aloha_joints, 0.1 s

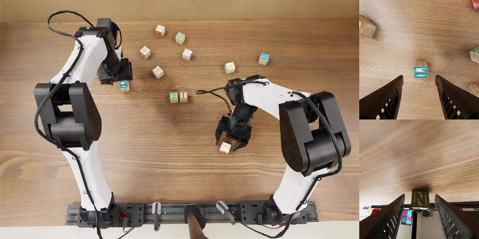R joints 16 118 67 -66 -20 35, 217 -126 21, -49 22 -84, -40 -92 -1, 57. L joints -1 132 109 -65 -1 -9, 454 246 57, 3 0 -100, 15 -99 0, 57. Camera 65 30 786, 31 0 -95, -2 -100 -1
[-0.014, 2.312, 1.904, -1.140, -0.012, -0.162, 0.64, 0.282, 2.051, 1.173, -1.147, -0.350, 0.607, 0.64]

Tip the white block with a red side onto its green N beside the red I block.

[-0.014, 2.312, 1.904, -1.140, -0.012, -0.162, 0.64, 0.302, 2.046, 1.140, -1.130, -0.351, 0.610, 0.64]
